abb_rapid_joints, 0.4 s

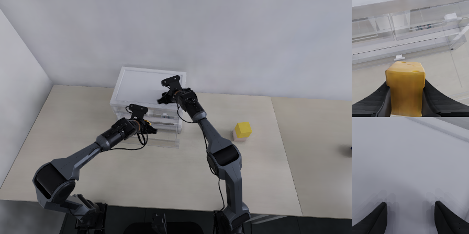R joints 22 119 -113 1 40 0, 513 -7 243, 65 36 -67, 49 -87 0, 50. L joints -39 90 -68 18 42 -31, 353 99 207, 55 -14 -82, -25 -97 -1, 25. Camera -105 -49 1016, 53 0 -84, 5 -100 3
T_ROB_R: MoveAbsJ [21.9,119.1,-112.7,0.7,39.8,-0.1], vmax, fine, tool0;
T_ROB_R: g_MoveTo 49.7;
T_ROB_L: MoveAbsJ [-39.4,89.8,-68.2,18.0,42.2,-30.5], vmax, fine, tool0;
T_ROB_L: g_MoveTo 24.8;

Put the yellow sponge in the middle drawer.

T_ROB_R: MoveAbsJ [22.0,119.9,-112.3,0.6,40.8,0.0], vmax, fine, tool0;
T_ROB_R: g_MoveTo 50.3;
T_ROB_L: MoveAbsJ [-36.3,95.2,-67.0,25.2,38.8,-42.8], vmax, fine, tool0;
T_ROB_L: g_MoveTo 17.9;
